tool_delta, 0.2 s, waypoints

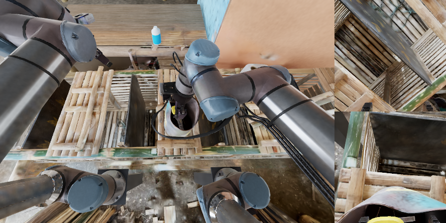R 38 525 251, -16 99 -2, -12 0 99, 70. L -268 421 435, 22 95 22, -72 0 69, 61. Camera 774, 1 91 41, 100 -1 0

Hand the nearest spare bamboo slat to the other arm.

R488498457500500500504 L500500500500500500501
